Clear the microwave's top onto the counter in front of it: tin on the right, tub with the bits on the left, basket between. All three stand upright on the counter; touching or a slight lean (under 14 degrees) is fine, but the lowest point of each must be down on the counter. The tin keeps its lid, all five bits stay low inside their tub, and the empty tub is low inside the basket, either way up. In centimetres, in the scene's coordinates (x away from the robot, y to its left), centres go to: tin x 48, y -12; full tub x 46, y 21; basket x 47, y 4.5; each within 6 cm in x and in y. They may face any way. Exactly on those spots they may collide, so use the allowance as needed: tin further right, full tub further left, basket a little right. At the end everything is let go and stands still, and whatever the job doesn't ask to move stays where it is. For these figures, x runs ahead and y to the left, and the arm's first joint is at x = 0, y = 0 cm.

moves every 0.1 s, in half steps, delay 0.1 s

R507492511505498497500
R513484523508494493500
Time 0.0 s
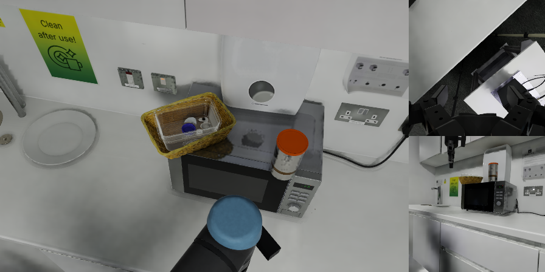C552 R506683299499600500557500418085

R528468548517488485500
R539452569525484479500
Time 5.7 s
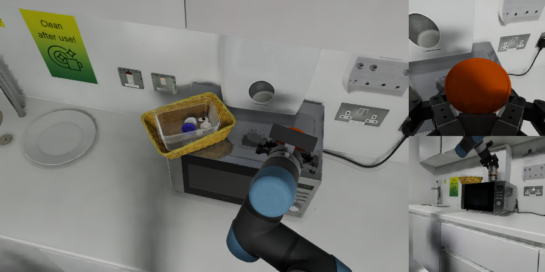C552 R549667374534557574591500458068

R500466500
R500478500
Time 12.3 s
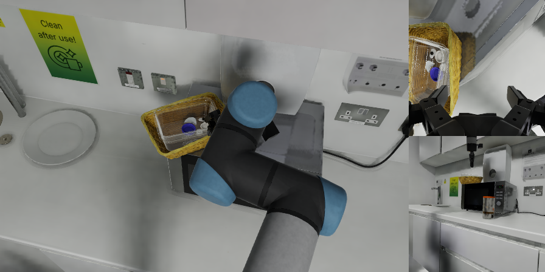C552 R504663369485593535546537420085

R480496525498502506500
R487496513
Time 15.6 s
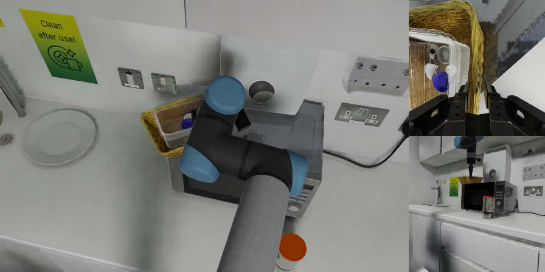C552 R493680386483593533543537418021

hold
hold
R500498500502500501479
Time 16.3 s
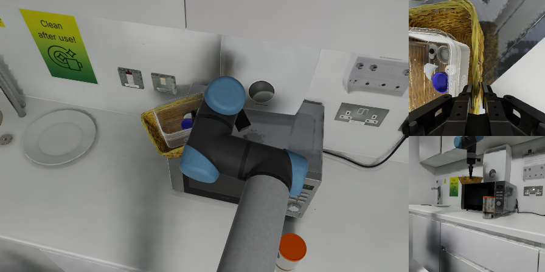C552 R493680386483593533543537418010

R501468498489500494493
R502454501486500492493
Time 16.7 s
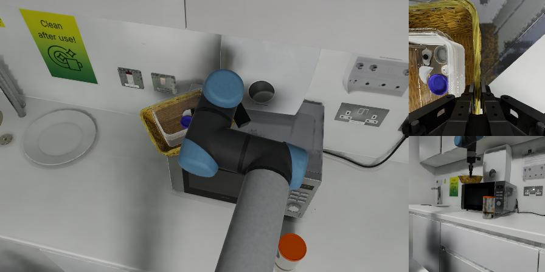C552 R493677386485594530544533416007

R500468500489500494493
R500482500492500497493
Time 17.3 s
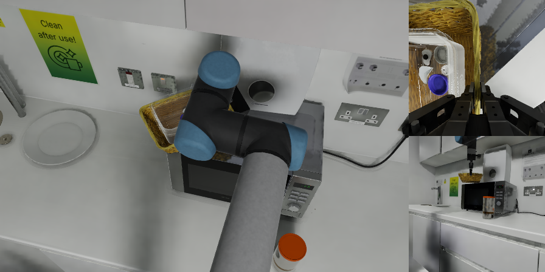C552 R493672386487596524545527415007

hold
hold
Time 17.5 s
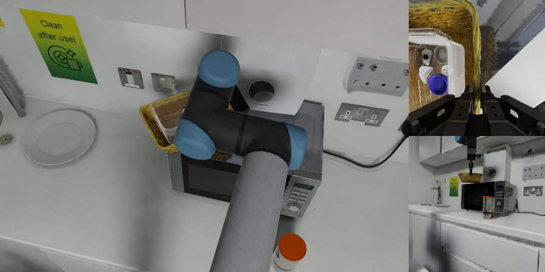C552 R493672386487596524545527415007

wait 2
R504500482500504500493
R504500465500508500493
R510500423500516500493
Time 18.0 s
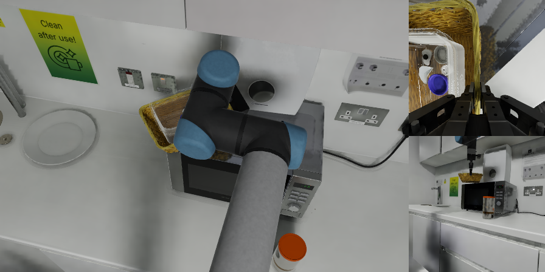C552 R493672386487596523544527414007

R514498386503524500493
R518498348503532500493
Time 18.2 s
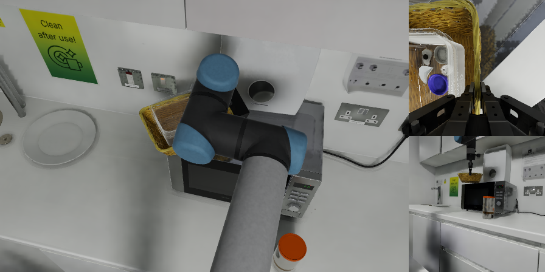C552 R493673382488596524542527413007

R522498321503538500493
R524498305500540500493
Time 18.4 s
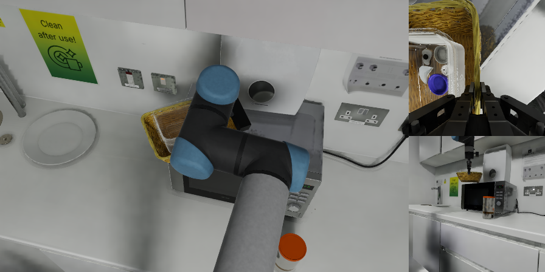C552 R494672374489596525537527411007

R524500295500542500493
R525506291500544500493
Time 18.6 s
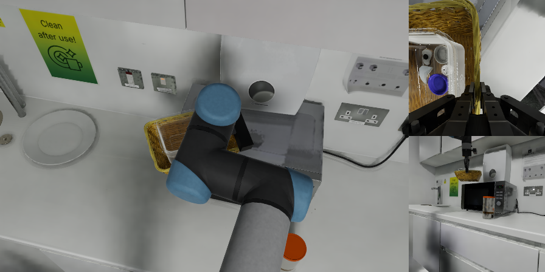C552 R495672363491596526529527408007

R527512289500546500493
R529544301500550500493
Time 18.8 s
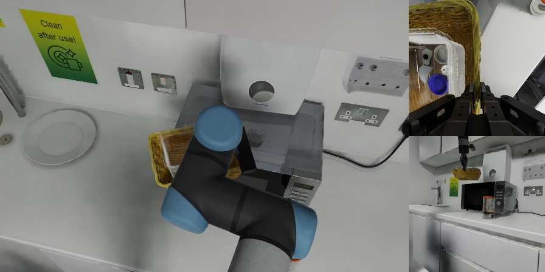C552 R497672350494596526521527406007

R532576314500552500493
R535618352500552500493
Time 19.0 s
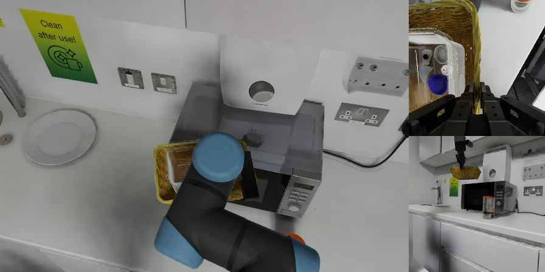C552 R498674338496596527512527404007

R538652385500550500493
R536678419501544498493
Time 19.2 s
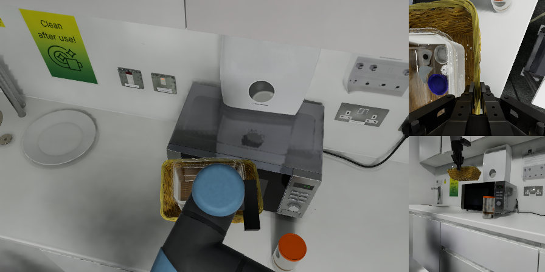C552 R500680328499596527501527404007

R533694445501540498493
R528704461501532498493
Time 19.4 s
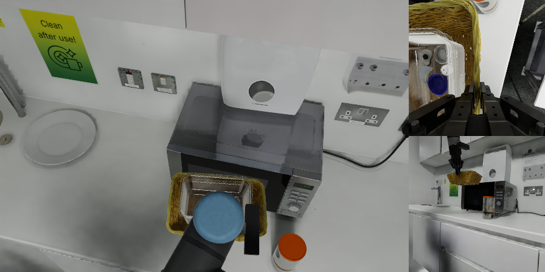C552 R503690323502596527492527404007

R522708472500526500493
R516710480500518500493
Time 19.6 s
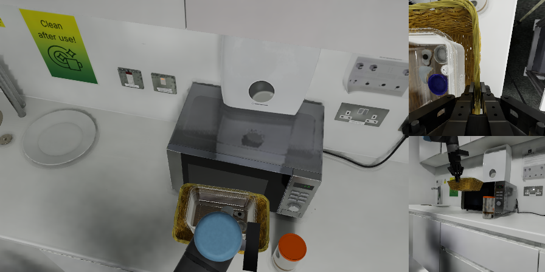C552 R504703321504596527485527405007

R511710486500512500493
R506692489500506500493
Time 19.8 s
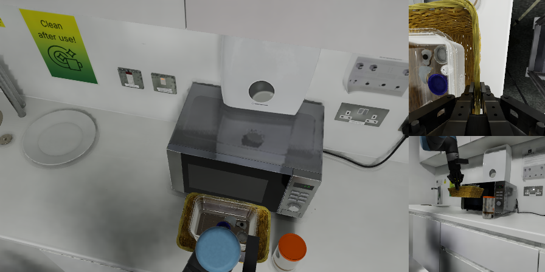C552 R506715320505596527481527406007

R502674491
R501638493
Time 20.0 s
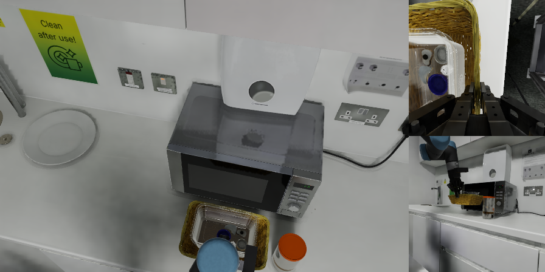C552 R506727320506596527480527406007

R501606493
R501570493
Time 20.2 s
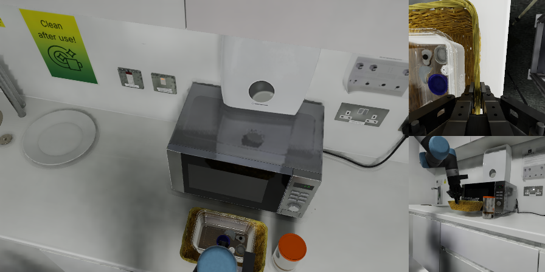C552 R506736320506596527480527406007

R501542496
R501522496
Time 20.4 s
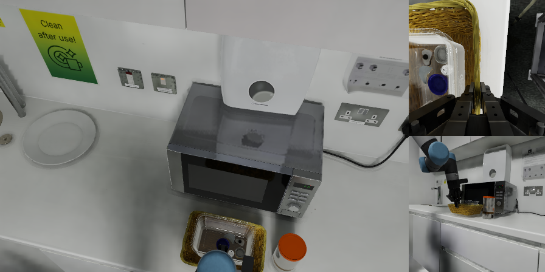C552 R506741319506596527480527406007

R501512496
R502506497
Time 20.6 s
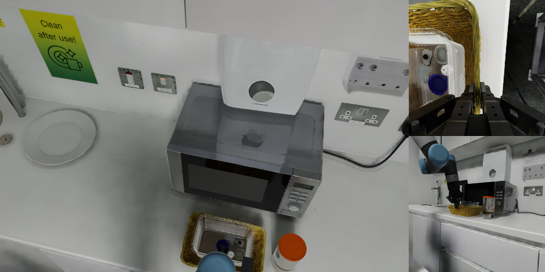C552 R506743319506596527480527406007

R502504497
hold
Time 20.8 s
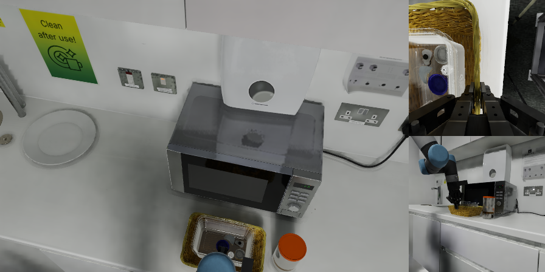C552 R506743319506596527480527406007

hold
hold
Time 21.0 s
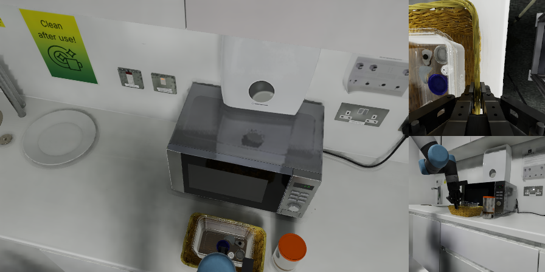C552 R506743319506596527479527406007

hold
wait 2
R498500499500500500515
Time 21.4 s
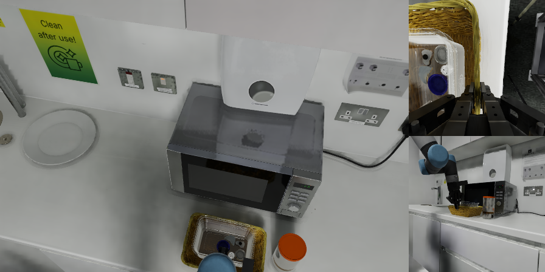C552 R506743319506596527479527406007

R498500499500500500515
R497480495500500500515
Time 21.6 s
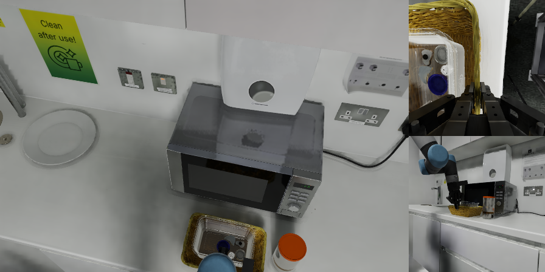C552 R506743319506596527479527406007

R496460489500500500515
R496430502497500500512
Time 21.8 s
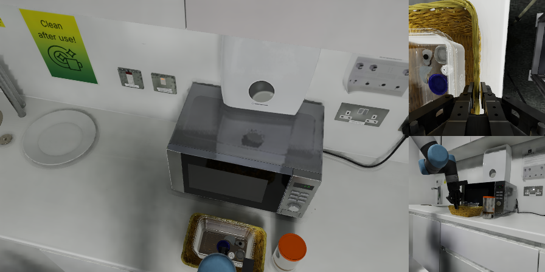C552 R506743319506596527479527406016

R498404516496500502500
R500412538494498501500
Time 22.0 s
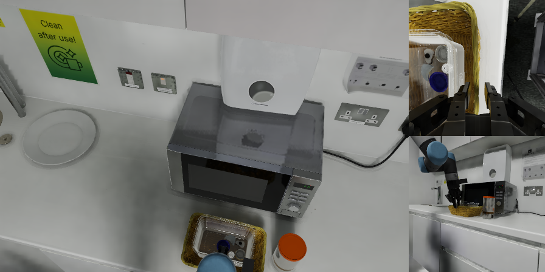C552 R506740318506596526479527406022

R499426556492498501500
R500450548494498501500
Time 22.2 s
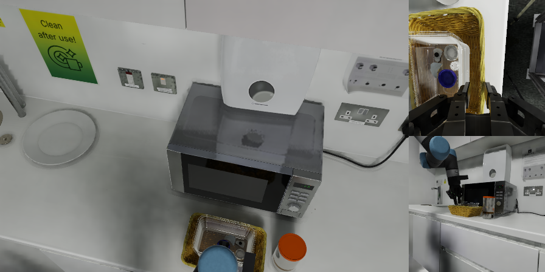C552 R506734320505597525479526406022

R499468537
R497482523
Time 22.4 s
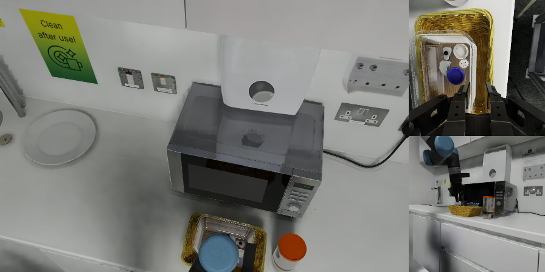C552 R506731323505597524479524405022

R497490513
R497494508
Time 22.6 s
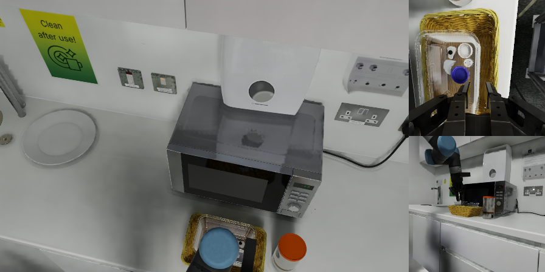C552 R506730325505597523480524405022

R496496505
R498496503
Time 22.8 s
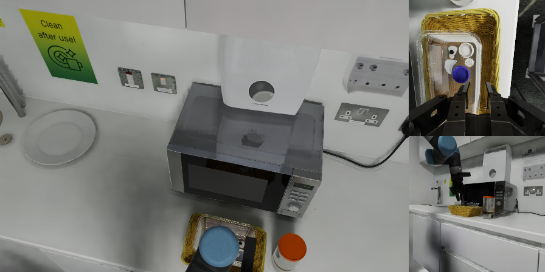C552 R506729325505597523480524405022

hold
hold
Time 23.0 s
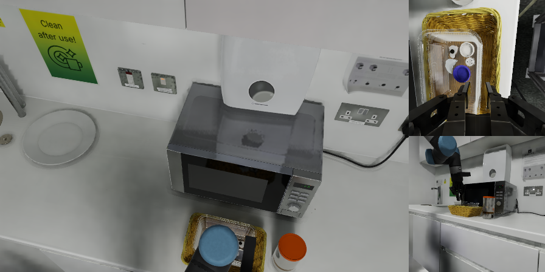C552 R506729325505597523480523405022

hold
hold
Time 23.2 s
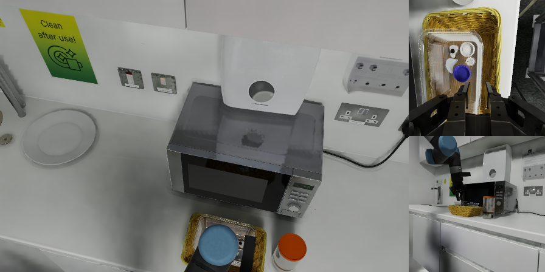C552 R506729326505597523480523405022

hold
R500516503
R501532508500504500500
R501548511
R503558512
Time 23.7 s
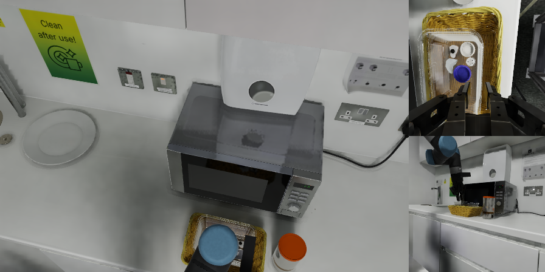C552 R506730326505597523480524405022

R503548510
R501534506
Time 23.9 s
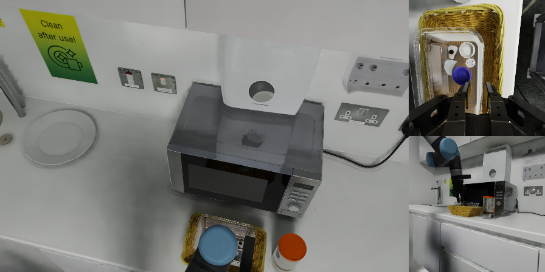C552 R506733327505597523479524405022

R500520503
R500512500
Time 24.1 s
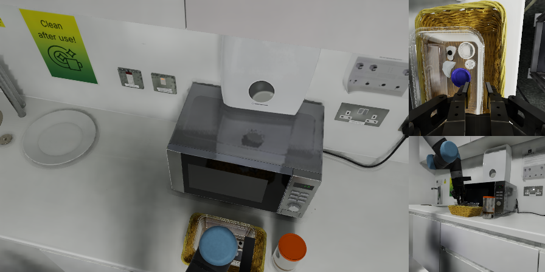C552 R507736328505597523478524405022

R498508499
R498506499
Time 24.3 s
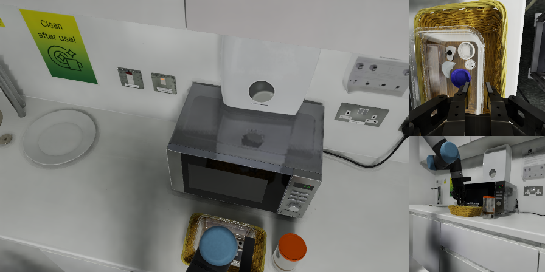C552 R507736328505597523478524405022

R498504499
hold
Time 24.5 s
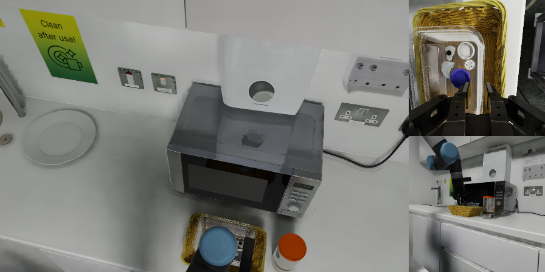C552 R507737328505597523478524405022

hold
hold
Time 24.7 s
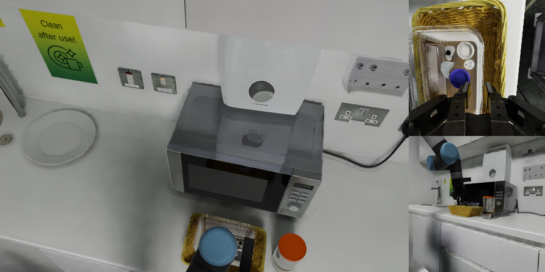C552 R506737328505597523478523405022

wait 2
R500498500500500500478
R500498500500500500478
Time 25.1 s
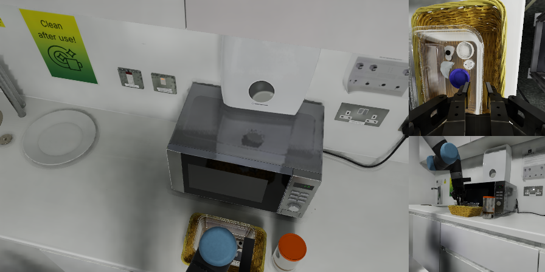C552 R506737327505597523478523405022

R500498500500500500478
hold
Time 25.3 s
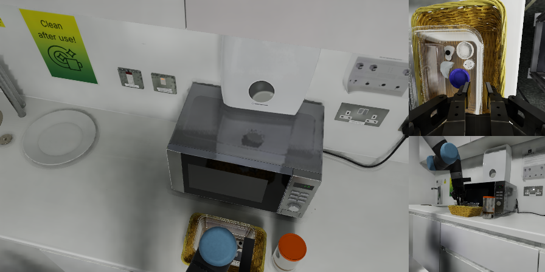C552 R506737327505597523478523405018

R500484500500500500487
R499472502500500500491
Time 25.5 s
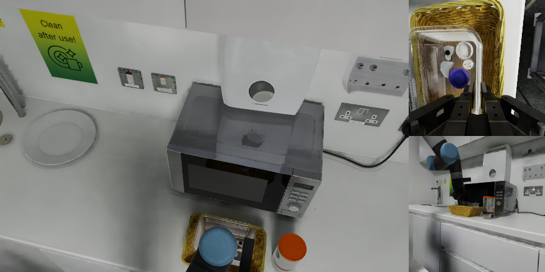C552 R506737327505597523478523405009

R499448502500500500491
R498428503500500500491
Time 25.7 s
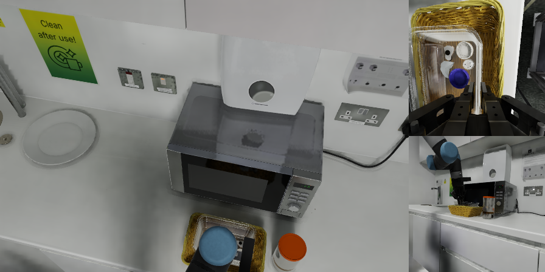C552 R506736327505597522478523405009

R498422503
R498424503
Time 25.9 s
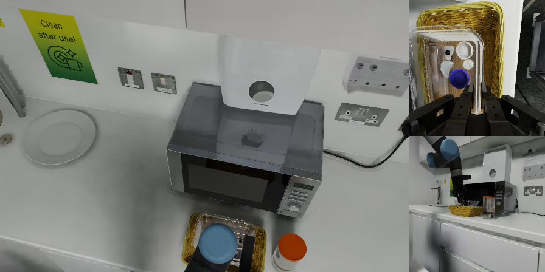C552 R506732327505597522478523405009

R498444503
R500462503
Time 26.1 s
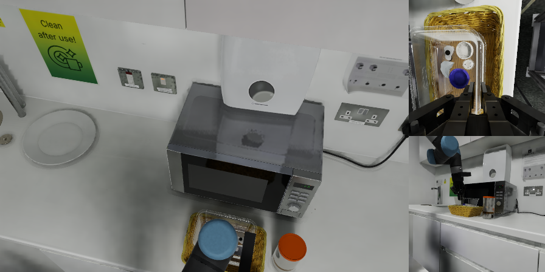C552 R506728327505597522478523405009

R500478503
R500486503
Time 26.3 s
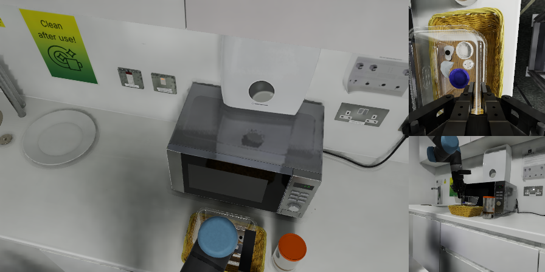C552 R506725327505597522478523405009

R500492503
R500494503
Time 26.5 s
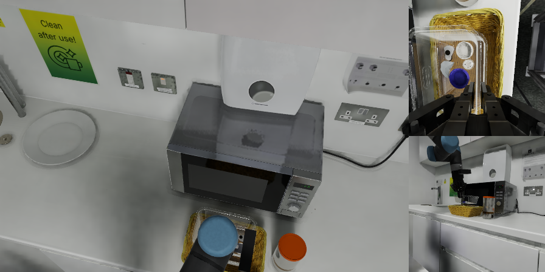C552 R506725327505597522478523405009

R502496501
hold
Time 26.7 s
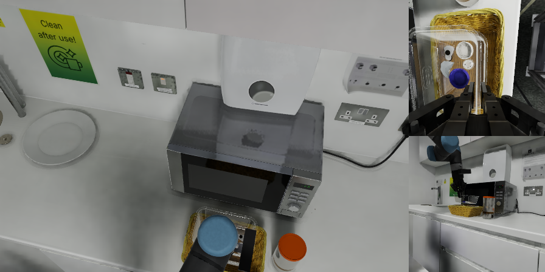C552 R506724328505597522478523405009

hold
hold
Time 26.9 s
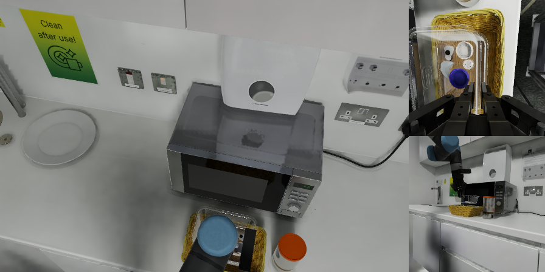C552 R506724328505597522478523405009

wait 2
R483500502
R465500506
R423498510
R385496516
